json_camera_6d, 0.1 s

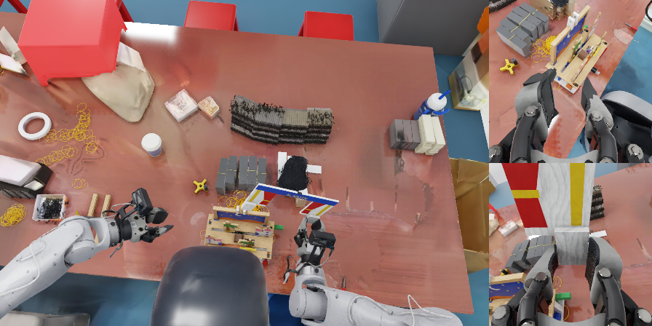R 203 177 1169, 9 -87 49, 95 22 21, 32. L -225 172 1102, 80 -9 59, 46 72 -52, 27. Camera 1396, 1 -44 -90
{"right": {"position": [0.203, 0.177, 1.169], "rotation": [0.287, -0.450, -0.845, 0.954, 0.217, 0.208], "gripper": 0.032}, "left": {"position": [-0.225, 0.172, 1.102], "rotation": [0.379, -0.692, -0.614, 0.462, 0.717, -0.522], "gripper": 0.027}}

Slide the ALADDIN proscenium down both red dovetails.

{"right": {"position": [0.175, 0.174, 1.168], "rotation": [0.229, -0.417, -0.879, 0.973, 0.129, 0.192], "gripper": 0.000}, "left": {"position": [-0.194, 0.160, 1.076], "rotation": [0.448, -0.627, -0.638, 0.408, 0.778, -0.478], "gripper": 0.026}}
